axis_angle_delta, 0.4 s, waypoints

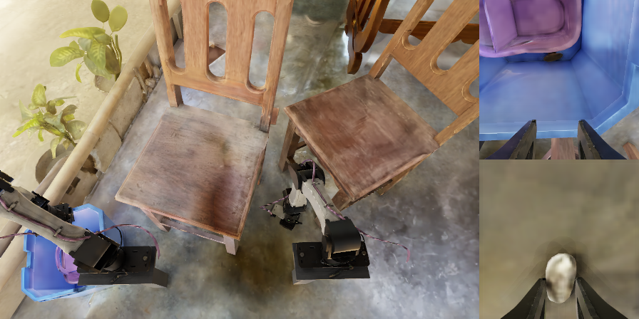R 236 -284 17, -1 -1 -100, 85 -52 0, 21. L 153 569 354, 4 2 -100, 97 24 4, 30. Camera -134 -44 1367, 47 -1 -88, -2 -100 0

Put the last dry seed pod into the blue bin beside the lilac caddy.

right position: 0.9 -0.5 0.0; rotation: 0.02 -0.31 -0.95 2.7; gripper: 2.1
left position: 0.0 0.0 0.0; rotation: -0.81 0.02 -0.59 0.1; gripper: 3.0
